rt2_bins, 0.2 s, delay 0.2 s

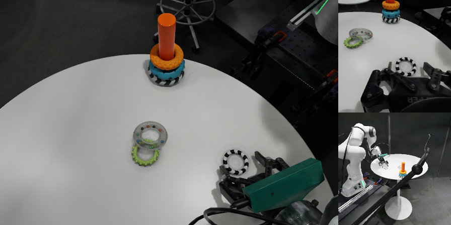R 504 63 18, -28 -76 -58, -94 33 1, 88. Camera 729 62 573, -30 -32 -90, -75 66 1

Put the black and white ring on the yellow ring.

0 128 128 128 128 128 127 115
